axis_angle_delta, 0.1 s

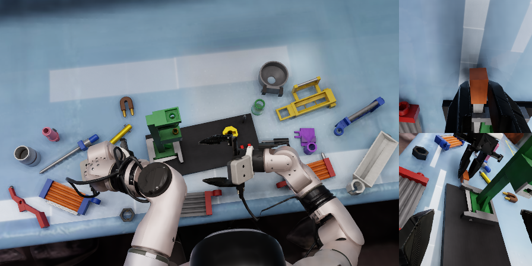R 264 5 92, 14 95 -28, 88 1 47, 83. L 282 178 19, 4 -22 -98, 98 18 0, 16. Camera 86 37 952, 28 -3 -96, -10 -100 0

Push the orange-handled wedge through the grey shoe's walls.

right position: 0.0 0.0 0.0; rotation: -0.40 0.45 -0.80 0.1; gripper: 8.4
left position: -0.1 -0.3 0.0; rotation: -0.38 0.17 -0.91 1.1; gripper: 0.0
